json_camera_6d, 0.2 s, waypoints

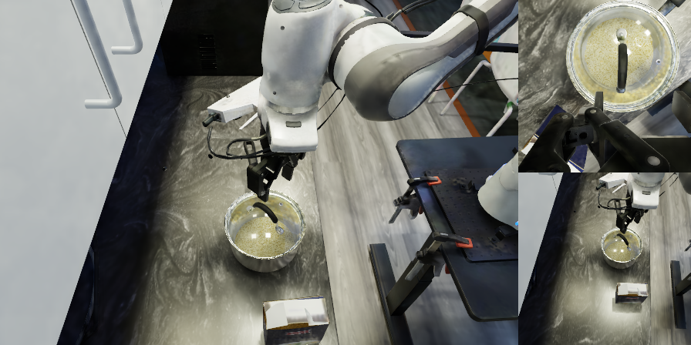R 29 26 653, -7 66 74, 66 -53 53, 68. Camera 739, 0 -65 -76
{"arm": {"position": [0.029, 0.026, 0.653], "rotation": [-0.745, -0.533, 0.401, 0.663, -0.525, 0.534], "gripper": 0.068}}

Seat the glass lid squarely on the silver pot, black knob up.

{"arm": {"position": [0.057, 0.015, 0.655], "rotation": [-0.753, -0.525, 0.397, 0.656, -0.544, 0.523], "gripper": 0.070}}
